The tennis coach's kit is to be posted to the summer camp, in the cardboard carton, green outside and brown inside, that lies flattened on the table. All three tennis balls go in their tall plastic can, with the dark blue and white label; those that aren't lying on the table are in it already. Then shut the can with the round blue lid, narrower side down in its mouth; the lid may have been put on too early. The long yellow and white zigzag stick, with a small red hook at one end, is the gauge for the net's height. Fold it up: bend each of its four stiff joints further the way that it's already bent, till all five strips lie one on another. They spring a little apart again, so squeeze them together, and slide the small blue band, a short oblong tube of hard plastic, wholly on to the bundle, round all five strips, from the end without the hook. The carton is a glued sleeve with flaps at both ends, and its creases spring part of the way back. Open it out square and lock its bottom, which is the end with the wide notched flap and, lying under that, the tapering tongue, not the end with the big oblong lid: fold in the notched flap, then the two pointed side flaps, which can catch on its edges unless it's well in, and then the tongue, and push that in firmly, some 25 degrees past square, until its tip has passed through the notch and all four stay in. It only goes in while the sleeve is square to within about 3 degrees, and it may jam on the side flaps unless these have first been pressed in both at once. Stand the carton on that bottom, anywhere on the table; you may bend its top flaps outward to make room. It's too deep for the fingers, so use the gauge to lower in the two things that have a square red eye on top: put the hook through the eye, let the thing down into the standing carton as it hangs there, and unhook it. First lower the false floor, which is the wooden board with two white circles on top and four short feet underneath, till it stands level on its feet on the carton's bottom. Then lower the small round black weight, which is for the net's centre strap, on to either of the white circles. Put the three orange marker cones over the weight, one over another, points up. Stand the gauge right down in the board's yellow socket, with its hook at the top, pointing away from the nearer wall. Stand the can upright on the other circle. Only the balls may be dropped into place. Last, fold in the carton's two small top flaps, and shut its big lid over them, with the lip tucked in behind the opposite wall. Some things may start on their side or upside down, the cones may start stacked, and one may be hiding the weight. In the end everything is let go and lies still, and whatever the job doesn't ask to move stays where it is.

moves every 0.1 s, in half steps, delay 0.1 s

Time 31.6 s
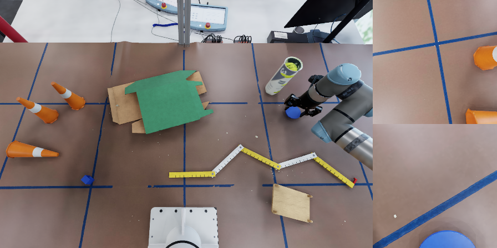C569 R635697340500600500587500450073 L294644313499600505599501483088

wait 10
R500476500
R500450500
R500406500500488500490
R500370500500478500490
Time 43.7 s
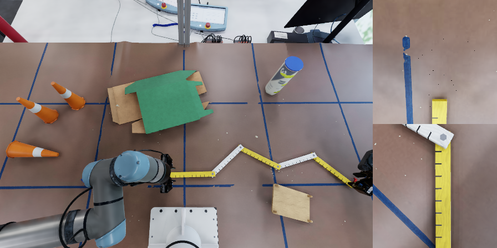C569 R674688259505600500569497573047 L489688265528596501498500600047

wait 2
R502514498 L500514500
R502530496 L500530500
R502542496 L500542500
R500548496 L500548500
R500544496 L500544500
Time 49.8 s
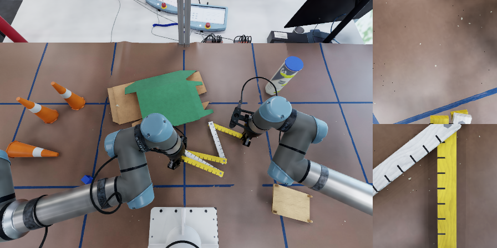C569 R566692306500600501537499593021 L498685283522597491538500593022

R397500476498490500490 L499498562500508498490
R401502474498490500490 L499498562502510500490
R405502472500490500490 L501496562502510500490
R411502470500490500490 L501496562502510500490
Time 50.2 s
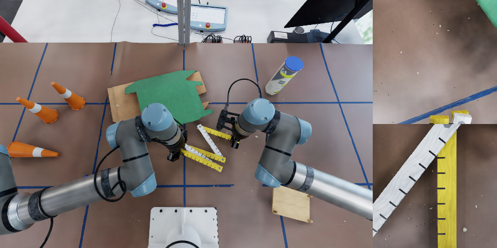C569 R554692304500600500534500594021 L498685290522597490541500591022

R415500468500490500490 L501496562500508500490
R421502467500492500490 L501496562500508500490
R426502465500492500490 L501496562500508500490
R439504467500492500490 L504500558500508500490
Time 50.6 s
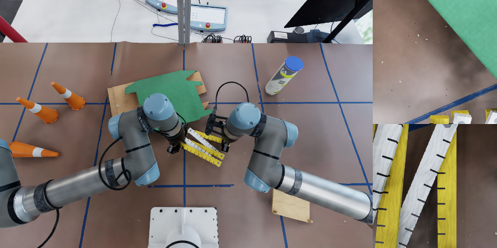C569 R543692301500600500530499595021 L498685297521597489545500589022

R449506466500492500490 L508502554500508500490
R463508474500494500490 L510504540
R475510479 L509506528
R483508487 L509504518
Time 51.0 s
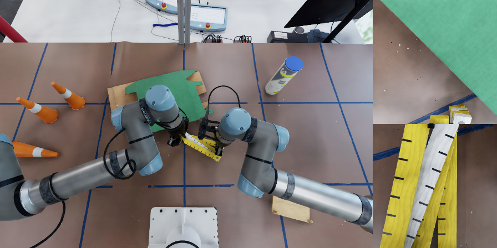C569 R538693297501600501527499596022 L498685303520597488548501588022

R485504489 L507500512
R488502493 L506498508
R490500494 L504496506
R490498494 L504494504
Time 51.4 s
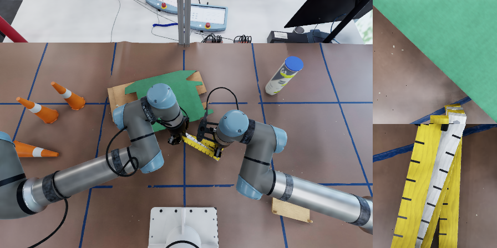C569 R537694296501600501527499596022 L499686304520597488548501588022

R492498494 L504494504
R492498496 L504494504
R494498496 L504494502
R494498496 L504494502
R494498496 L504494502
R494498496 L504494502
R494498496 L504494502
R494498496 L504494502
R494498496 L504494502
R494498496 L504494502
R494498496 L504494502
R494498496 L504494502
R502498506498506502490 L504494502
R511498514498512502490 L504494502
R517498521498516502490 L504494502
R523498529500520502490 L504496502
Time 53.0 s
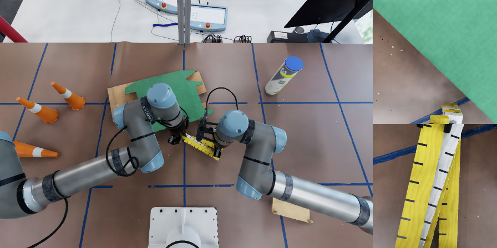C569 R536694296500600500528500596022 L499686305520597488548501588022

R521500523500516500490 L504496502
R515500517500512500490 L504496502
R511500512500508500514 L502496500
R506500508500504500506 L502498500
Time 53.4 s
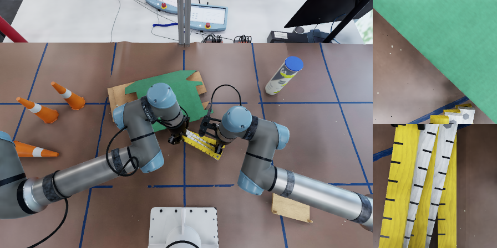C569 R539694299500600500535500594021 L499686305521597488548501588022

R504500504500502500506
R504500504500502500507
R504500502
R504500502
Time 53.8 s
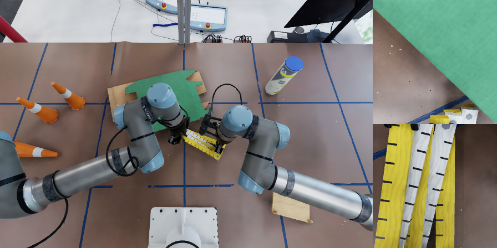C569 R539693300500600500536500593028 L499686305521597488548500587022

R504486502
R502472502
R502456502
R502444500
R500442500
R500444500
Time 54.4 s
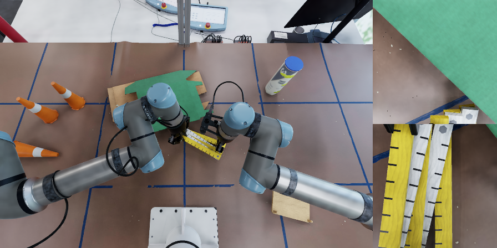C569 R539689300500600500537500593028 L499686305521597488548500588022

R478460499504504510540
R456476498509508520540
R428490497515514533540
R408500494520520545540
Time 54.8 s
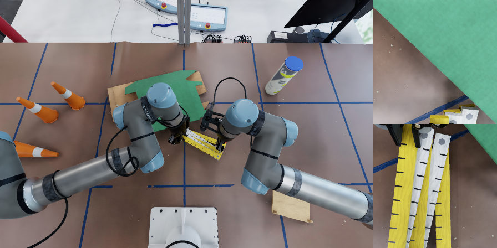C569 R537684300497600502538500593035 L499686305521597488548500588022

R404504494522520547540
R408506494520520543532
R434504495515514531520
R456504494509510520520
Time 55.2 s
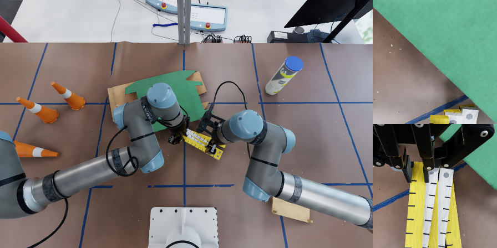C569 R525684300478597512546499589081 L499686305521597488548500588022

R476502495505506512507
R488502497502502506500
R496502496
hold
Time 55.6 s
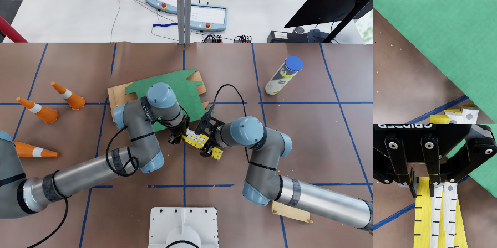C569 R522684300473595515548500588088 L499686305521597488548500588022

hold
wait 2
R498516496498502502500
R498532492
R498546494
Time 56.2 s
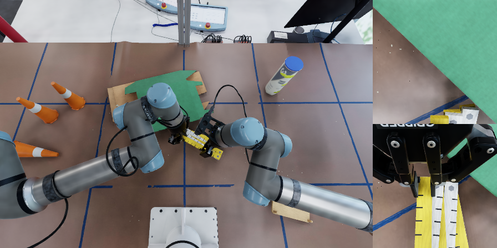C569 R522685299473595515548500588088 L499686305521597488548500588022

R498556494
R500556498
R500554500
R500548502
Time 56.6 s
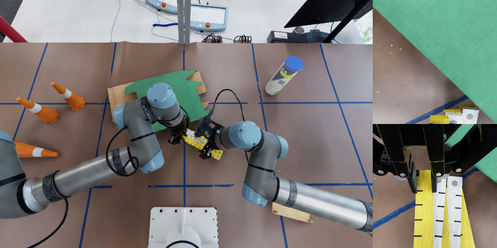C569 R522691299472595515549501587088 L499686305521597488548500588022

R498544502
R498532502
R498522500
R494512494
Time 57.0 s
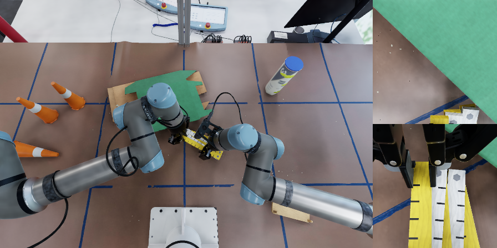C569 R522696299472595515549501587088 L499686305521597488548500588022

R491506488
R487502481500500500493
R485498477500500500493
R483494473500500500479
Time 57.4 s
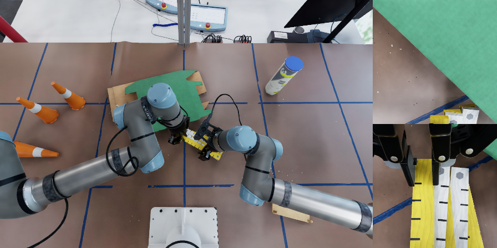C569 R522698297472595515549501587088 L499686305521597488548500588022

R481488473500500500479
R483486473500500500471
R483484475500500502472
R487486481498500502473
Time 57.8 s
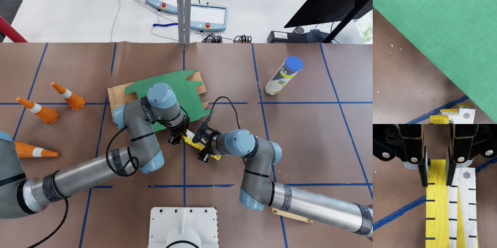C569 R520697294473595515549501587067 L499686305521597488548500588022

R489486488500500502475
R494490492498500500481
R496490496500500500482
R496490496500500500460
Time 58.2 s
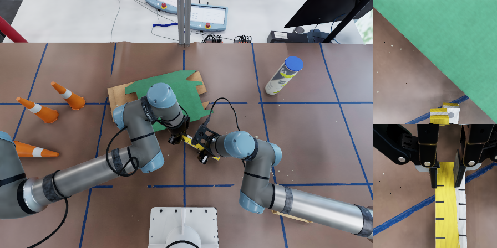C569 R519695293472595515549501587042 L499686305521597488548500588022

R496490498500500500460
R496492498500500500466
R496494498500500500467
R498496500500500500478
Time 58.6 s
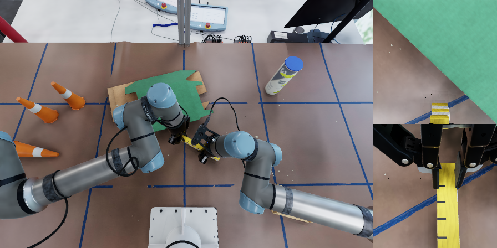C569 R519695293472595515549501587023 L499686305521597488548500588022

R498496500500500500478
R498496500500500502478
R498496500
R496496500
R496496500
R498496500
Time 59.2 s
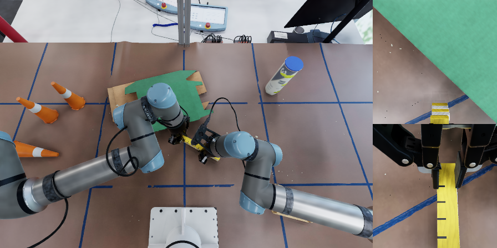C569 R519695293472595515549501587023 L499686305521597488548500588022

R498496500
R498496500
R498496500
R498496500
R498496500
hold
L500500502500500500515
L500500502500500500515
L500500502500500500515
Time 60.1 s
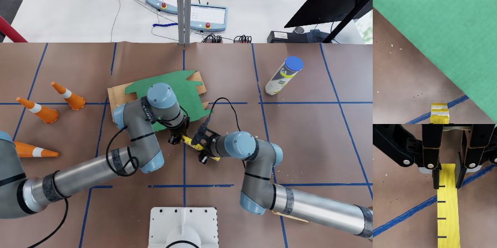C569 R519694293472595515549501587023 L499686305521597488548500588022

L500500500500500500515
L502500500500500500511
hold
hold
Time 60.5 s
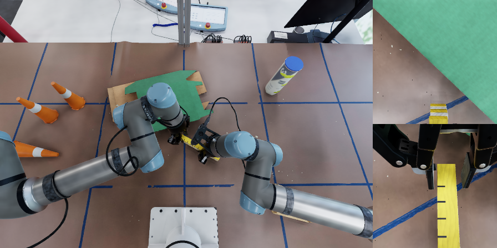C569 R518694293471595515549501587023 L499686305521597488548500588036

hold
R502504502
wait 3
L500474498
L500448498
L490412492506506498518
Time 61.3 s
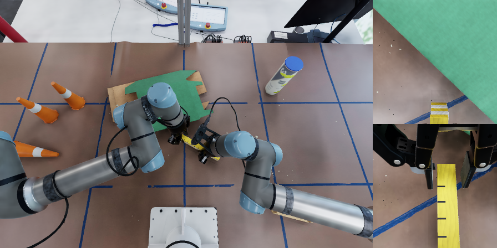C569 R519694293472595515549501587023 L499685305521597488548501588036

L478384489510512496518
L430386465520526491518
L388398445530538489518
L349426422541552486505
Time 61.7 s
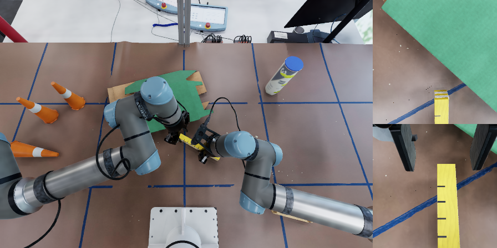C569 R519694293472595515549501587023 L497673303522597491553496585052

L324452407549562486500
L311476398556572488500
L305492394562576489500
L305500394566580493500
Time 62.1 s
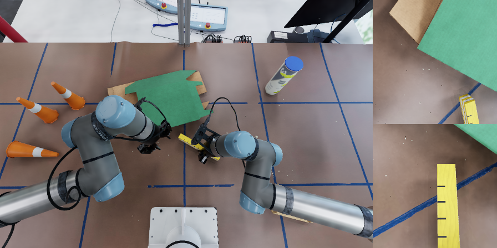C569 R519694293472595515549501587023 L474668291527596505573475564054

L307504394568580497500
L309506396572580501500
L309506396574580505500
L307506396576580509500
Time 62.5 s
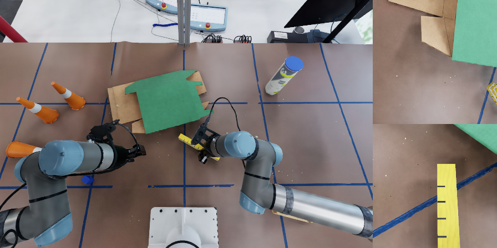C569 R519694293472595515549501587023 L451670278533591523588461526054

L303506394579580513500
L301506396579576519500
L299504396579572521500
L304508400575564523500
